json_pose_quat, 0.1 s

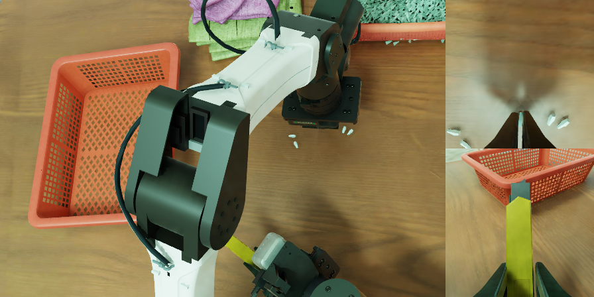R 172 190 79, 46 85 -26, 88 -48 0, 20. L 404 123 20, 7 1 -100, -5 -100 -2, 4. Camera -1 -2 852, 38 30 -88, 14 -95 -27
{"right": {"position": [0.172, 0.190, 0.079], "rotation": [0.311, -0.681, -0.406, -0.524], "gripper": 0.020}, "left": {"position": [0.404, 0.123, 0.020], "rotation": [0.008, -0.999, 0.027, -0.037], "gripper": 0.004}}

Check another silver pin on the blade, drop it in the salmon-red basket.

{"right": {"rotation": [0.310, -0.681, -0.406, -0.524], "gripper": 0.000}, "left": {"position": [0.375, 0.146, 0.090], "rotation": [0.003, -0.996, 0.066, -0.054], "gripper": 0.000}}
